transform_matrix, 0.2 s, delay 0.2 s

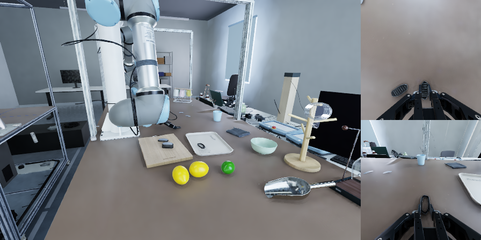R 382 -65 16, 81 12 -57, 14 -99 -1, 29. L 311 403 14, 0 0 -100, -91 -41 0, 21. Camera 49 -1247 464, 29 91 -31, 95 -31 0
right matrix: 0.568 0.144 0.810 0.382 0.076 -0.990 0.123 -0.065 0.819 -0.008 -0.574 0.016; gripper: 0.029
left matrix: 0.414 -0.910 0.003 0.311 -0.910 -0.414 -0.002 0.403 0.003 -0.002 -1.000 0.014; gripper: 0.021

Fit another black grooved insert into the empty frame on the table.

right matrix: 0.569 0.144 0.810 0.383 0.077 -0.989 0.123 -0.065 0.819 -0.008 -0.574 0.016; gripper: 0.000
left matrix: 0.414 -0.910 0.003 0.311 -0.910 -0.414 -0.002 0.400 0.003 -0.002 -1.000 0.040; gripper: 0.000
